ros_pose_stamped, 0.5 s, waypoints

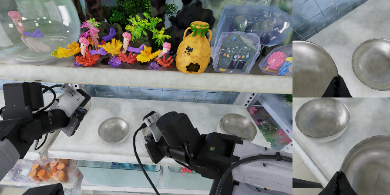R 187 -30 108, 58 50 -64, 64 -77 -2, 2. L 260 186 169, 74 -35 -58, -57 -78 -25, 3. Camera -83 -4 555, 73 -5 -68, -5 -100 2
right_pose: {position: {x: 0.1868, y: -0.0298, z: 0.1082}, orientation: {x: -0.852, y: -0.304, z: -0.398, w: 0.153}}
right_gripper: {position: 0.0024}
left_pose: {position: {x: 0.2599, y: 0.1862, z: 0.1691}, orientation: {x: 0.825, y: -0.331, z: 0.458, w: 0.030}}
left_gripper: {position: 0.0033}

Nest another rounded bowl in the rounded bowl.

right_pose: {position: {x: 0.1868, y: -0.0298, z: 0.1082}, orientation: {x: -0.852, y: -0.301, z: -0.401, w: 0.152}}
right_gripper: {position: 0.0343}
left_pose: {position: {x: 0.2537, y: 0.1614, z: 0.1641}, orientation: {x: 0.831, y: -0.326, z: 0.447, w: 0.052}}
left_gripper: {position: 0.0000}
